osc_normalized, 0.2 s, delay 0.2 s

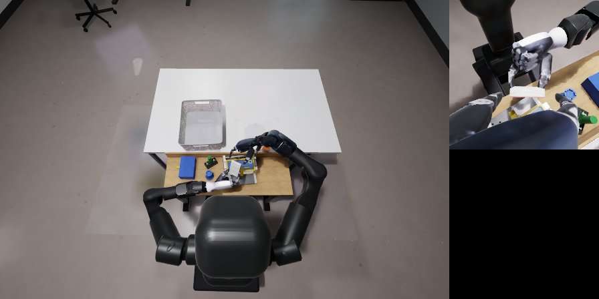R 394 -60 251, -66 29 -69, 45 89 -5, 70, tips -17 82 170, -18 167 178, -22 93 113, -40 97 114, -58 100 109. L 352 -37 155, 89 -46 -4, -46 -89 7, 52, tips -12 100 158, -12 175 164, 3 107 105, 22 112 108, 41 115 108. Camera 80 18 1116, 40 -1 -92, 0 -100 1

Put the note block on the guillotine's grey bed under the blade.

[-0.001, 0.003, 0.004, 0.000, 0.000, 0.000, -0.98, 0.000, 0.000, 0.000, 0.000, 0.000, 0.000, 0.000, 0.000, 0.000, 0.000, 0.000, 0.000, 0.000, 0.000, 0.000, -0.004, 0.000, -0.002, 0.000, 0.001, 0.004, 0.85, 0.000, 0.000, 0.000, 0.000, 0.000, 0.000, 0.000, 0.000, 0.000, 0.000, 0.000, 0.000, 0.000, 0.000, 0.000]
